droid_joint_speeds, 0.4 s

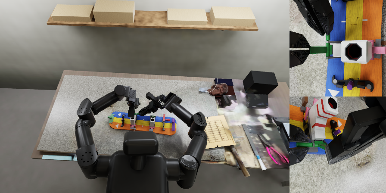R joints 114 -152 -102 -70 -43 26 56, 486 27 62, -15 74 -66, 97 -4 -26, 10. L joints -80 27 -83 -76 -33 -41 -74, 523 74 99, 22 -1 -97, 4 100 0, 4. Camera -151 -37 1344, 53 2 -85, 5 -100 0

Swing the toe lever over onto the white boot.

[0.00, 0.00, 0.00, -0.01, 0.00, 0.01, 0.00, 1.00, 0.01, 0.03, 0.01, -0.07, 0.02, 0.03, -0.04, 0.97]
